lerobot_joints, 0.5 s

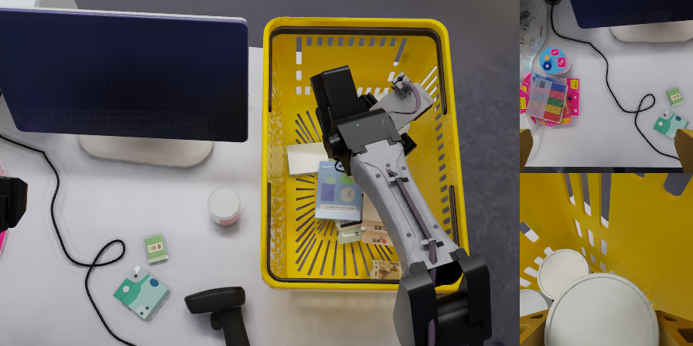R joints 24 129 112 -53 39 63, 506 -197 128, 49 -46 -73, -71 -70 -3, 54. L joints 12 76 97 -83 6 11, 275 350 316, 46 1 -89, 0 -100 -1, 94. Camera 64 -38 1088, 33 4 -94, 12 -99 0
{"right_j1.pos": 24.1, "right_j2.pos": 129.2, "right_j3.pos": 112.2, "right_j4.pos": -53.5, "right_j5.pos": 39.2, "right_j6.pos": 63.1, "right_grip.pos": 57, "left_j1.pos": 11.8, "left_j2.pos": 76.4, "left_j3.pos": 96.8, "left_j4.pos": -83.3, "left_j5.pos": 5.6, "left_j6.pos": 10.6, "left_grip.pos": 100}

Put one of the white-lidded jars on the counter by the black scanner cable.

{"right_j1.pos": 25.9, "right_j2.pos": 125.6, "right_j3.pos": 115.2, "right_j4.pos": -59.3, "right_j5.pos": 38.7, "right_j6.pos": 60.9, "right_grip.pos": 13, "left_j1.pos": 11.8, "left_j2.pos": 76.4, "left_j3.pos": 96.8, "left_j4.pos": -83.3, "left_j5.pos": 5.6, "left_j6.pos": 10.6, "left_grip.pos": 100}
